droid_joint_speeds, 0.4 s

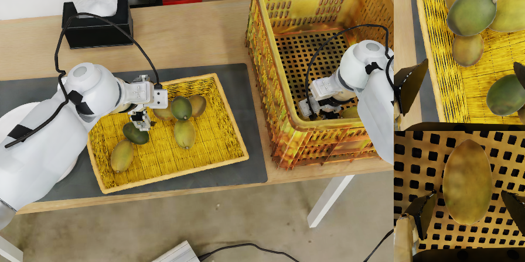R joints 33 54 -87 38 25 15 -71, 669 -381 41, 12 14 -98, 97 20 14, 74. L joints -31 -65 64 -62 -21 21 55, 717 35 133, 38 -33 -86, -90 9 -43, 89. Camera 170 -6 1003, 47 -6 -88, -12 -99 0

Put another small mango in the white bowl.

[0.03, 0.02, -0.11, -0.01, 0.08, 0.01, 0.03, 0.27, 0.01, -0.04, 0.00, 0.03, 0.00, 0.02, -0.02, 0.12]
